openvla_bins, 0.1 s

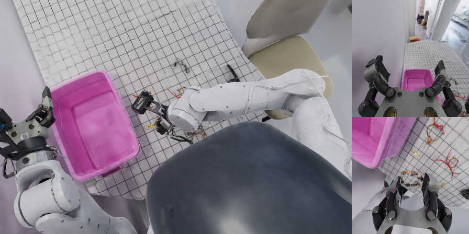R -47 18 852, -36 16 92, 49 -80 33, 58. L -361 -43 570, -43 -86 28, 90 -42 8, 121. Camera 1043, 0 -18 -98

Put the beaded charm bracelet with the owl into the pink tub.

109 131 119 131 124 126 38 128 128 128 128 128 128 255
